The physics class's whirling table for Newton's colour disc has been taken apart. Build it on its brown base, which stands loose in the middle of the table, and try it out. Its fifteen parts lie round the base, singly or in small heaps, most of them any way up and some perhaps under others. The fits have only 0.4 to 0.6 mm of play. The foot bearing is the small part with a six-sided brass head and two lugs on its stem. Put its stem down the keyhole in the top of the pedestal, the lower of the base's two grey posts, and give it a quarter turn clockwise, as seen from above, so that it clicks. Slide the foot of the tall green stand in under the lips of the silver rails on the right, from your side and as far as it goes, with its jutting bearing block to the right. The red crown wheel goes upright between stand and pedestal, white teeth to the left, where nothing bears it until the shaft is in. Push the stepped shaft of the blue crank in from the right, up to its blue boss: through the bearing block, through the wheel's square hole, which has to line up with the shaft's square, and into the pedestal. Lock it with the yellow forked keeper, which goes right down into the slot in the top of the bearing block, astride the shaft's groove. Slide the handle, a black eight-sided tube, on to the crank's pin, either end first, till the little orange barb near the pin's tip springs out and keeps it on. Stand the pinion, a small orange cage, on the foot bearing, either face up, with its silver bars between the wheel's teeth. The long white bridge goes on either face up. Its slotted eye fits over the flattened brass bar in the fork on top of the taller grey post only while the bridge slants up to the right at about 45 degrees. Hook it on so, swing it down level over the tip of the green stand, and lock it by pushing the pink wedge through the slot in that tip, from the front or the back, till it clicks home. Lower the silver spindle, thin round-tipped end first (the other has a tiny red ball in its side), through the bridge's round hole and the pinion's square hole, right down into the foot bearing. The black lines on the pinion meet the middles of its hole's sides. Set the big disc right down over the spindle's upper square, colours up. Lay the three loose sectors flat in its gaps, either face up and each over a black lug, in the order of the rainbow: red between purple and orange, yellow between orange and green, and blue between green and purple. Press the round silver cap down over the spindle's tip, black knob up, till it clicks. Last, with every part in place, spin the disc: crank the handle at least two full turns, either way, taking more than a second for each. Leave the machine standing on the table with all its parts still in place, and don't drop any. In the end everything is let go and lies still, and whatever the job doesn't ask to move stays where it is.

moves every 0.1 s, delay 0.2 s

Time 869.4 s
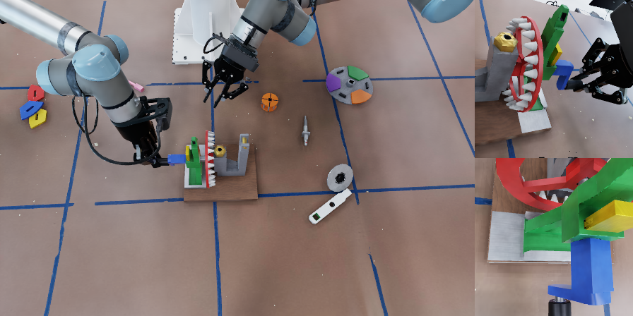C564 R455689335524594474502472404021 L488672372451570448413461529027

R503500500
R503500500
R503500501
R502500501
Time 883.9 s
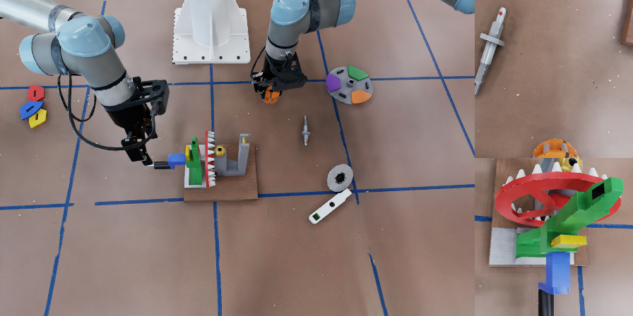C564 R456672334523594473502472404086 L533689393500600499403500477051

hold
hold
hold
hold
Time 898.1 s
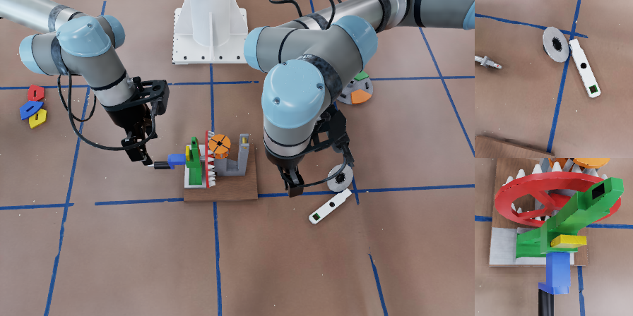C564 R456672334523594473502472404086 L542663312518598510536503407087

L586556483501477491500
L559536490501484494500
L542525493500489496500
L526514496500493498500
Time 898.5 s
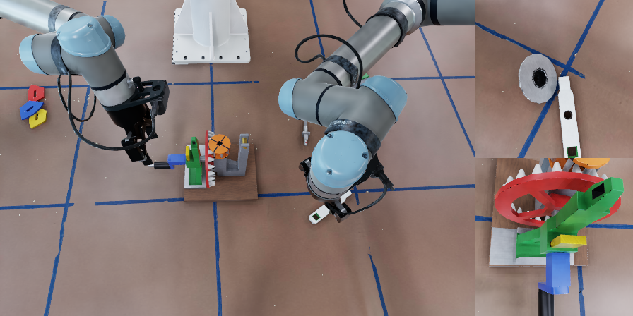C564 R456672334523594473502472404086 L561677307523596515553501415087

L515507497500496499500
L508503498
L505502499
L504501499
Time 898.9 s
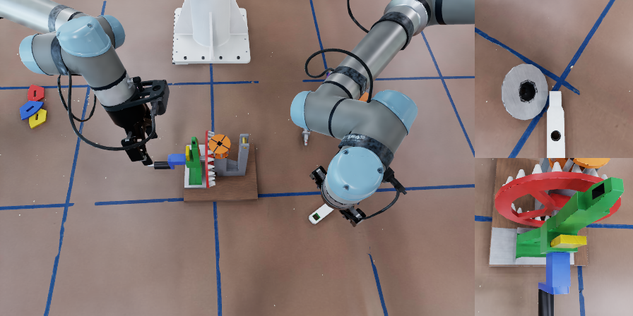C564 R456672334523594473502472404086 L567681307524596516558500418087

L502500499
hold
hold
hold
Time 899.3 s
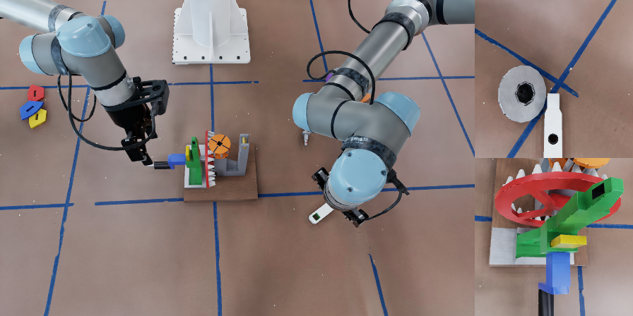C564 R456672334523594473502472404086 L568681306524596517559500419087

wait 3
L503520503
L512556509
L517576514
L516568514
L512549511
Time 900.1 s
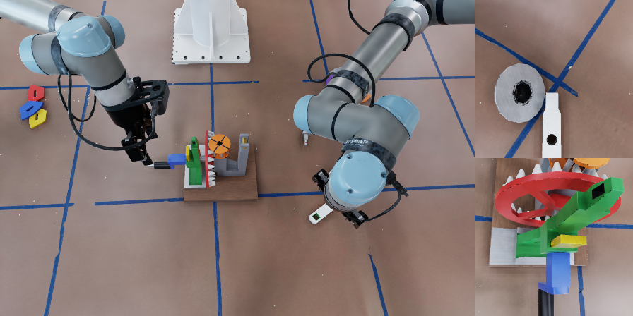C564 R456672334523594473502472404086 L569688307523596516558500419087

L507529507
L504516505
L502509503
L501505502
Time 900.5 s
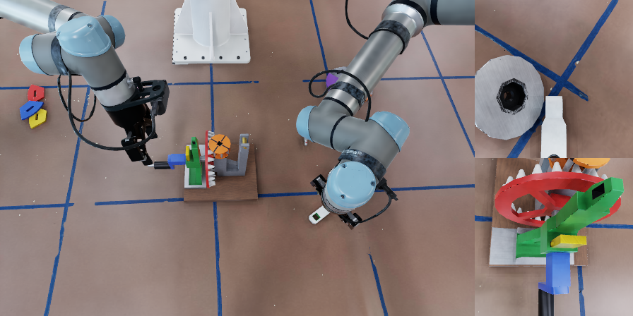C564 R456672334523594473502472404086 L572699309523596516558500419087

hold
hold
L500498500
L500497500
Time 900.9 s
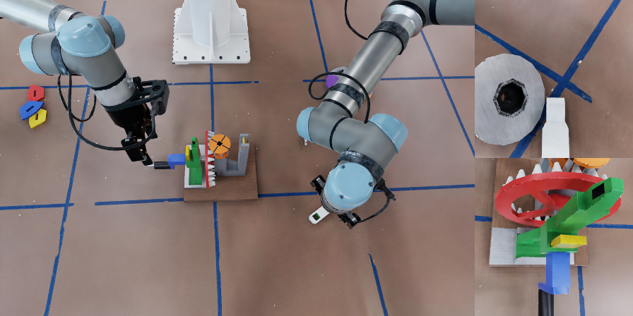C564 R456672334523594473502472404086 L572701310524596517558500419087

L500497500
L499497499
L500498499
hold
hold
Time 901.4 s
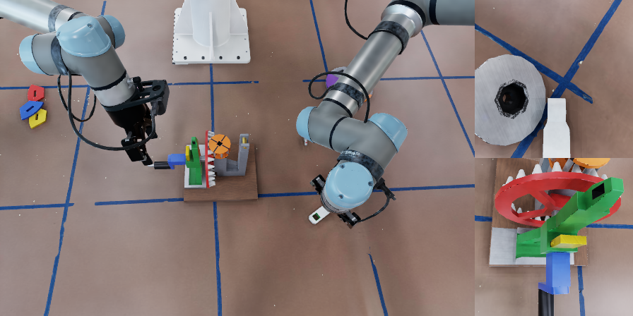C564 R456672334523594473502472404086 L572700310524596517558500419087

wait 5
L499500500500500500460
L499500500500500500460
L499500500500500500460
hold
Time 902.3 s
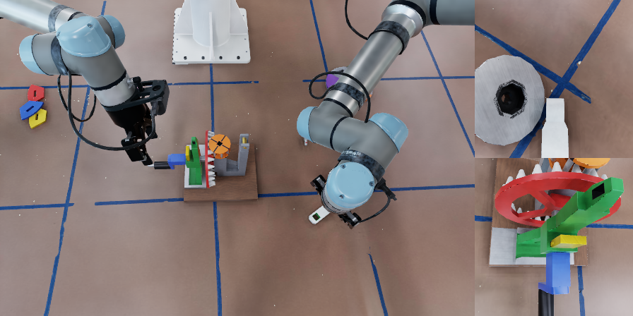C564 R456672334523594473502472404086 L572700310524596517558500419087

L499500500500500500460
L500500500500500500460
L500500500500500500460
L500501501500500500460
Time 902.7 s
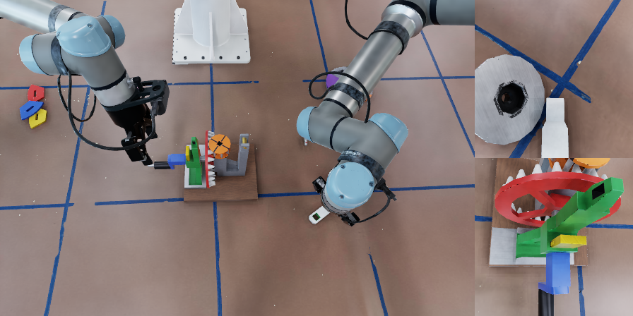C564 R456672334523594473502472404086 L572700310524596517558500419041

L500501500500500500465
L500501500500500500475
L500500501500500500475
L500500501500500500475
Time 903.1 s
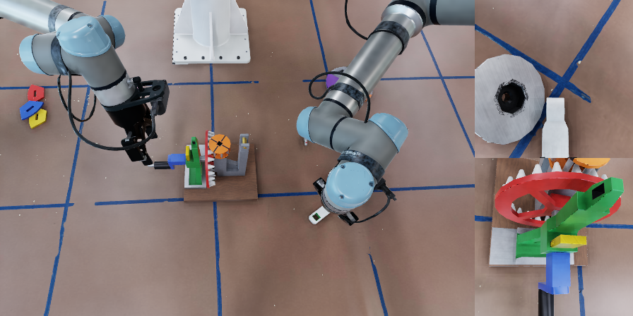C564 R456672334523594473502472404086 L572700310524596517558500419026

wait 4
L501498501
L501495500
L501488500
L501482500
L501469499
L502458498
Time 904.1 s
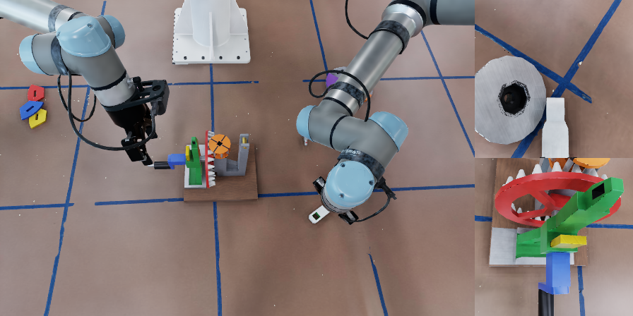C564 R456672334523594473502472404086 L572698310524596517558500419026

L502450498
L502445498
L502457499
L502470499
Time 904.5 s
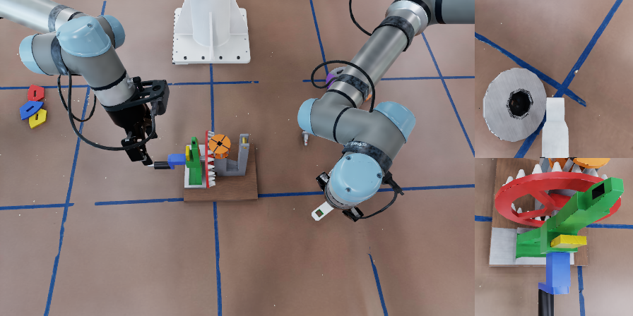C564 R456672334523594473502472404086 L572688310524596517558500419026

L501482499
L501491499
L501495499
L501497499
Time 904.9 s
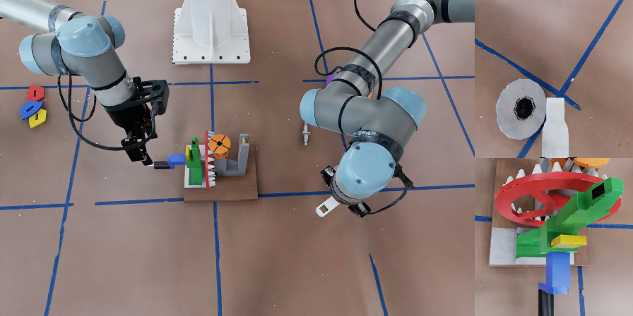C564 R456672334523594473502472404086 L572682310524596517558500419026

hold
hold
hold
hold
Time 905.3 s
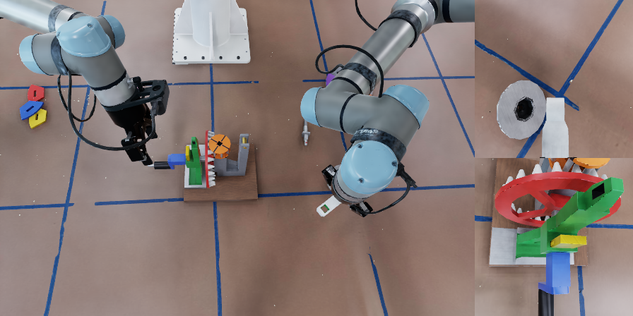C564 R456672334523594473502472404086 L572680310524596517558500419026

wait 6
R502501500499500499500
R509503499496501496500
R519505499491503492500
R530507500486506487500
R540505502481509481500
R546500506479512475500
